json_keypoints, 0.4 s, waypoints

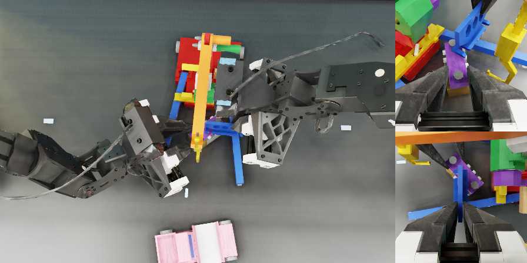R 58 -55 94, 3 50 -86, 100 -6 -1, 4. L 51 11 55, 44 -80 -42, -88 -48 0, 20. Camera -149 -10 780, 27 2 -96, 3 -100 -1
{"right": {"points": [55.3, -115.6, 198.2, 46.5, -54.5, 94.6, 70.4, -56.1, 94.4]}, "left": {"points": [-1.4, 106.9, 105.8, 33.3, 1.7, 55.2, 68.5, 21.1, 55.1]}}

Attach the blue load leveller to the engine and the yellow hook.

{"right": {"points": [55.7, -115.4, 198.2, 49.2, -54.2, 94.7, 69.1, -55.5, 94.6]}, "left": {"points": [-1.0, 107.6, 105.8, 41.3, 6.6, 55.8, 59.0, 16.0, 55.8]}}
